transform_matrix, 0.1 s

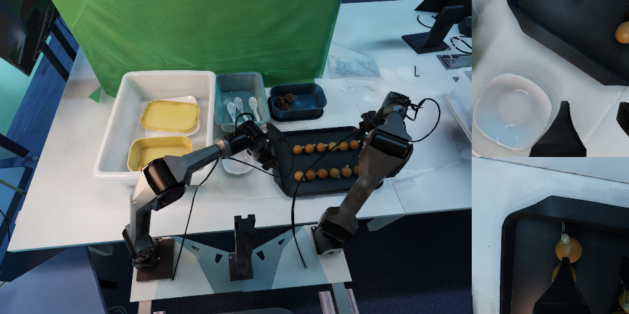R 335 -526 88, 6 -4 -100, -98 -20 -5, 52. L 244 -113 137, 16 -27 -95, -82 -57 2, 49. Camera -179 15 893, 51 -3 -86, -7 -100 -1
right matrix: 0.197 -0.979 0.056 0.335 -0.979 -0.199 -0.038 -0.526 0.049 -0.047 -0.998 0.088; gripper: 0.052
left matrix: 0.545 -0.822 0.164 0.244 -0.777 -0.569 -0.267 -0.113 0.313 0.018 -0.949 0.137; gripper: 0.049

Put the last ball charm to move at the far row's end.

right matrix: 0.197 -0.979 0.056 0.335 -0.979 -0.199 -0.039 -0.526 0.049 -0.047 -0.998 0.089
left matrix: 0.667 -0.728 0.161 0.257 -0.694 -0.685 -0.221 -0.031 0.271 0.036 -0.962 0.165; gripper: 0.050
